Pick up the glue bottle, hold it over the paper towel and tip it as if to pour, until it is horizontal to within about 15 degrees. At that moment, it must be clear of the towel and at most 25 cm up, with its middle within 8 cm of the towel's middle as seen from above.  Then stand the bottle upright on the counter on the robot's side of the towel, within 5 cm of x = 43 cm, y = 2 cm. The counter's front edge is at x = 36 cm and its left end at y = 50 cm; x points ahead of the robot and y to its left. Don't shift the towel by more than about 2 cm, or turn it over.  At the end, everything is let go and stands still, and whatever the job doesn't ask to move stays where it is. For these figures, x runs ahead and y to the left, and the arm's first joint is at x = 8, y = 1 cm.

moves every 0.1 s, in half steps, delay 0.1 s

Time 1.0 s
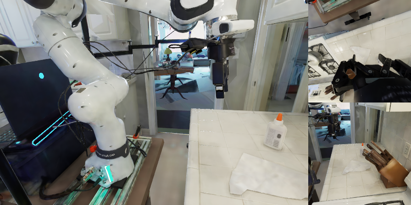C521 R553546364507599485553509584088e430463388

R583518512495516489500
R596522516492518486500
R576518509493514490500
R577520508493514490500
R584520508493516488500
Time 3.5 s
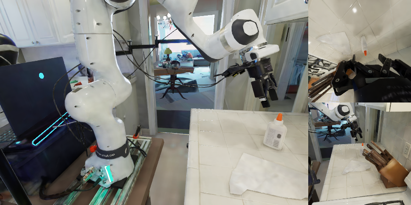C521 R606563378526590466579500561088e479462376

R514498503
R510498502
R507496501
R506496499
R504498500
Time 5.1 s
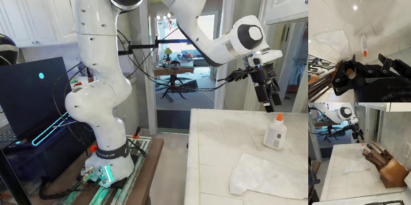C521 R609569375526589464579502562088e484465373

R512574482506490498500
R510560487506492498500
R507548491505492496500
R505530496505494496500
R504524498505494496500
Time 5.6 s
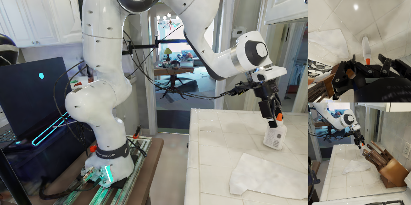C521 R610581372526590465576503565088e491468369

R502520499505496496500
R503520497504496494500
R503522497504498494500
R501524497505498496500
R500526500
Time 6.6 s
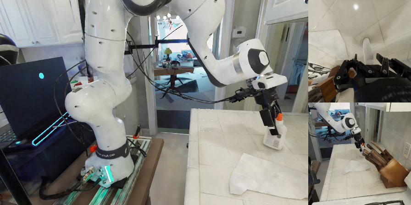C521 R611587371527590465575503566071e494470367

R502502504505498496460
R498502501503498497460
R496502500502498499460
R494502501500498500461
R494498501500498500470
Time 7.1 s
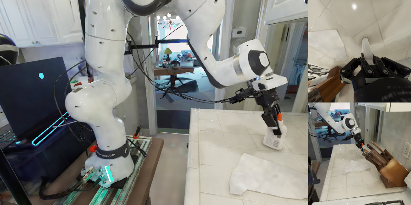C521 R612588371529590467575501566029e494470367

R494498501500500500472
R494498501500500500472
R496498500500500500472
R496498500
hold
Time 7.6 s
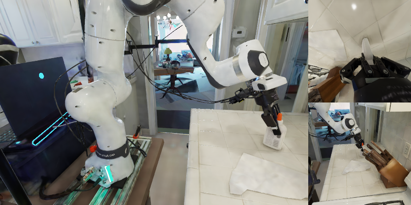C521 R612588371529590467575500567028e494470367

hold
hold
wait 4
R500466500
R500432500
R493392490497498503490
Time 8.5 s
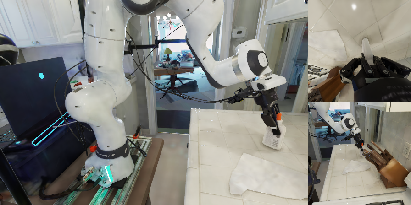C521 R611587371529590468575500566028e492469368

R484362478492494506490
R469382457478488516490
R454412443469480524490
R445452432465478530490
R439480428467476534490
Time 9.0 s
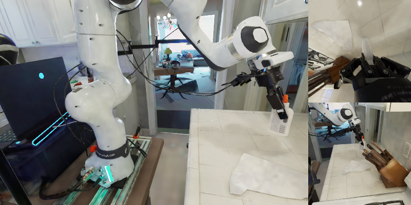C521 R608568365526588460571510570028e482464373

R453492440473480529490
R451494432472480525490
R450490423468478527490
R455488430471482523490
R452486427469480524490
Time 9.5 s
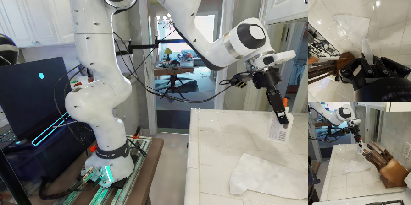C521 R597568353517584448558535574028e478462374

R449484422465478526490
R455484430470480521490
R455484430469480524490
R457484434469480524490
R461482438471480523490
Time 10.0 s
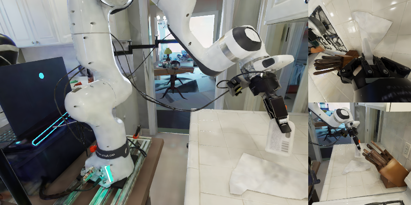C521 R589568342513577437545552573028e475461375

R474484455478486516490
R478482459478486516490
R482480462477486517490
R484480463475484517490
R486482467477486517490
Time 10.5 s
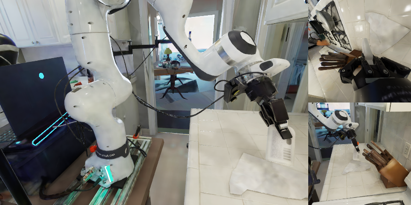C521 R584568335511570430534564569028e473461376

R490482472480488515490
R493482473478486516490
R495480474476484519490
R493480475472482521490
R498482481475484517490
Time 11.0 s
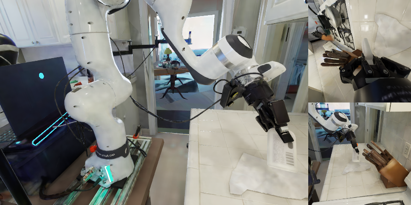C521 R580567331510563423523574564028e473461376

R503482488470482521490
R508482494465478526490
R513484499459474532490
R516488502458472533490
R519490503457472536490
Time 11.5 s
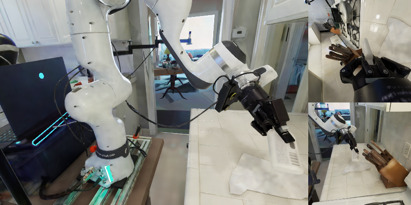C521 R578566328513548413503587549028e474461376

R520492502457472536490
R521490504458472535490
R523490503458470533490
R524488505459472532490
R522488506461474530490
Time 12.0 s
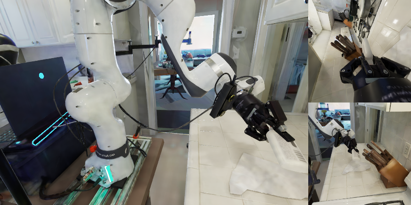C521 R578566328519531407479594527028e479463375

R523488508472482521490
R524488509481488512490
R524486509487492505490
R524486509491494504490
R524486509492496501490
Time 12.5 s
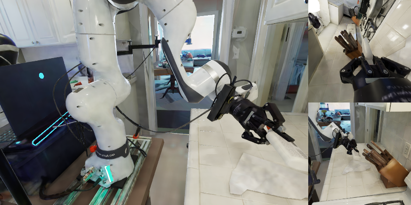C521 R578566327523522405468594514028e481463375

R524486509494496501490
R521490508
R517496504
R513498499
R507502497
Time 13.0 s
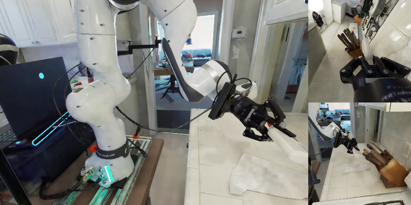C521 R580564329526519405467594510028e482464375

R503502497
hold
hold
hold
hold
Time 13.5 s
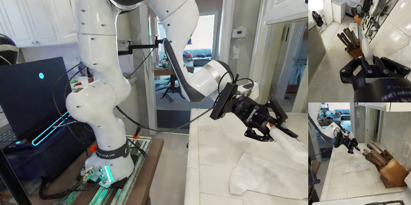C521 R581564329525519405467594511028e483464374

hold
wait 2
R501500502512494503490
R501502502525488507490
R498500501539484510490
R488492498546482511490
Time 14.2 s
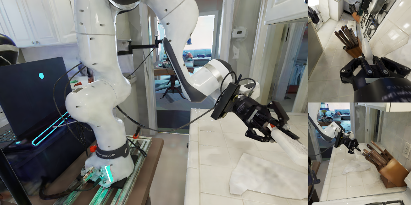C521 R583566329528526408465592515028e481463374

R478488500548482510490
R474486505550480509490
R468490511550480509490
R461492516551480508490
R454494524551480508490
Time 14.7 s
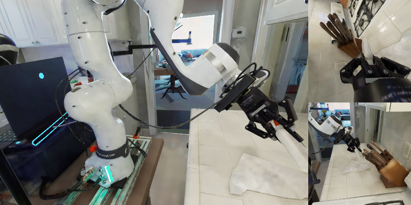C521 R583566328535554424454581536028e466460378

R448494531553480508490
R438492537553480508490
R432490544553480506490
R423488554552480504490
R418490563552480504490
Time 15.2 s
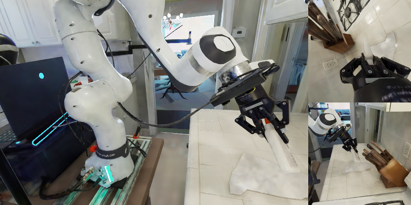C521 R575567332536579450441561553028e453459380

R412494570552478504490
R412498574554478503490
R408506574554478505490
R406512575555480507490
R409518578558478508490
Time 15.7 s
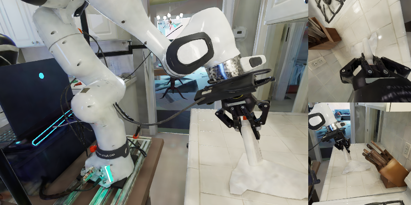C521 R561568340535592480431539560028e435461373

R412520579558478508490
R420524578560478507490
R429526574560478507490
R439536572559480505490
R451542564556482504490
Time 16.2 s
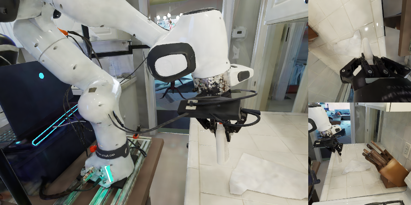C521 R546573348528595514421515559028e421466362

R467534555545486503490
R482534545531492502490
R493532535520496500490
R497532529513500501490
R501532523511502500490
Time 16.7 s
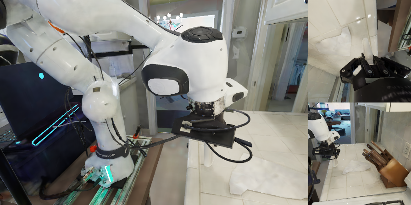C521 R540580353523592533416502554028e420468354

R506530519510504498490
R509524516507504497490
R511524515507504497490
R511522515507504497490
R511524515507504497490
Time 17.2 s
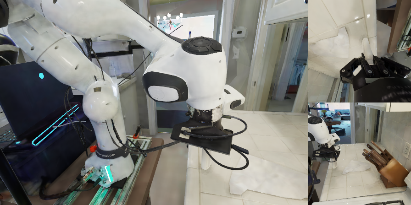C521 R539584354522592534415501553028e423468353

R510522513507506497490
R510518513507506497490
R510512513507506497490
R510508513507504497490
R512506512507504497490
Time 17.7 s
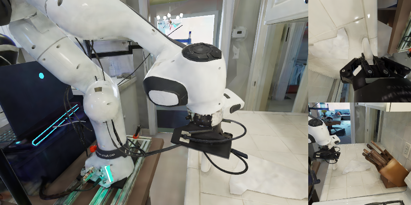C521 R539587354522592534415500553028e425467352

R512506512507506497490
R512504512507506497490
R508504509506504498490
R503504507
R502502504
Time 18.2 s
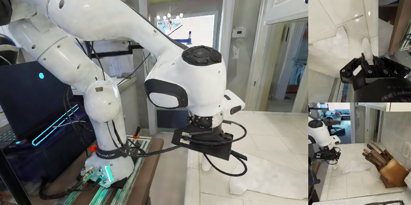C521 R540587355523590536416500554028e426467351

hold
hold
hold
hold
R500498500500500500521
R500498500500500500521
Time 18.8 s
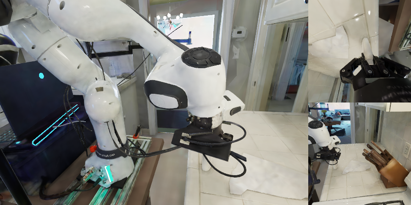C521 R540587356524590536416500555028e426467351

R500498500500500500521
R500498500500500500513
R500498500500500500505
hold
hold
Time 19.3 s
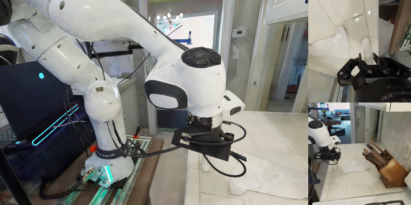C521 R540587356524590536416500555048e426467351

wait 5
R494466492500500500540
R488432481500500500540
R479396472501500502537
R471372462501502502528
R465366458499502503520
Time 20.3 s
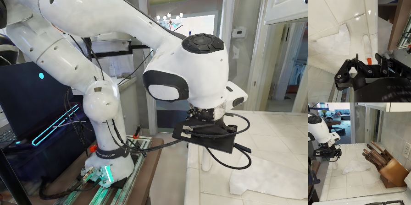C521 R541579354524589538416501554072e420469353

R461370460497504503511
R466412471498504505500
R472454481496504506500
R477488488495502509500
R479506492494502511500
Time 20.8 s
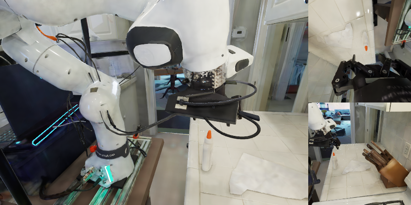C521 R538559349528588539416503554088e408475356

R481510491494502511500
R483510490494502511500
R487506490495502509500
R492504492498502505500
R495502493
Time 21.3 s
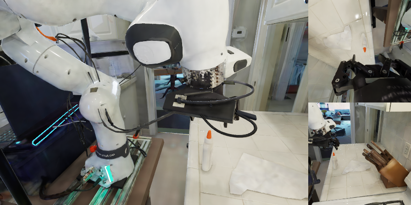C521 R536560349525590537416501554088e407475357

R498500494
hold
hold
hold
hold
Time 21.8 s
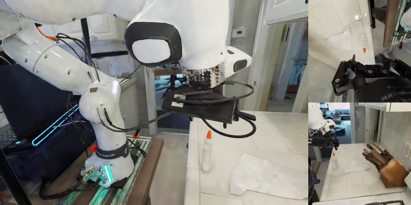C521 R535560348524590537416500555088e407475357

hold
hold
hold
hold
hold
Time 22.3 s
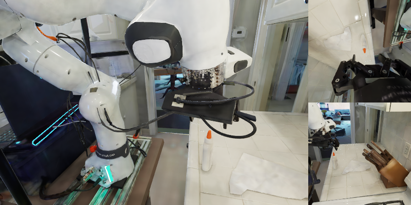C521 R535560348524590537416500555088e407475357

hold
hold
hold
hold
hold
